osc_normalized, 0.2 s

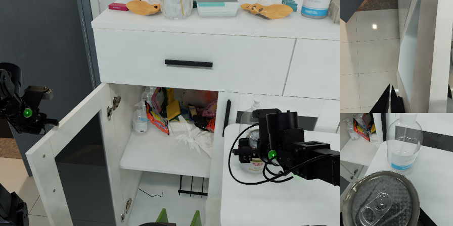R 293 -237 79, 80 13 -59, 16 -99 0, 66. L 285 353 92, 49 -7 -87, -13 -99 1, 3. Camera -338 -70 609, 82 9 -56, 11 -99 0

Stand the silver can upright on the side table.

[0.000, 0.000, 0.000, 0.000, 0.000, 0.000, -1.00, -0.008, -0.032, 0.001, 0.000, 0.000, 0.000, 0.94]
